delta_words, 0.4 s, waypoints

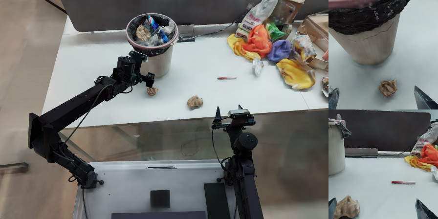R 271 693 395, -7 0 100, 100 0 7, 88. L -102 653 554, 29 58 76, 93 1 -36, 85. Camera 867, 0 87 49, 100 0 0

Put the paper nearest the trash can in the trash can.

R right 0 L right 7 down 127 near 11 tipnear 11 cw 3 tipleft 4 open 1
